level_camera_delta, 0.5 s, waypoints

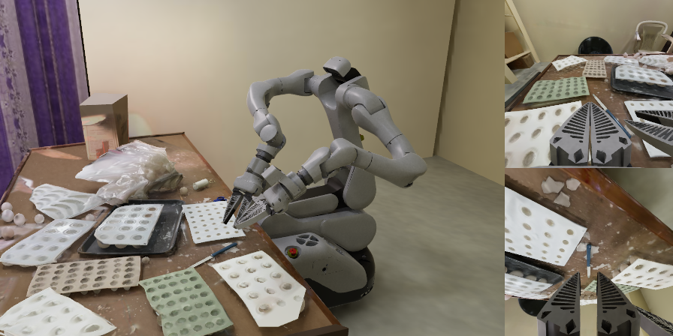R -72 702 1380, -44 75 -49, 74 0 -68, 39. L -40 652 1262, -80 55 -23, -28 0 96, 0. Camera 802, 0 34 94, 100 0 0

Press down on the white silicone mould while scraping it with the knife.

done
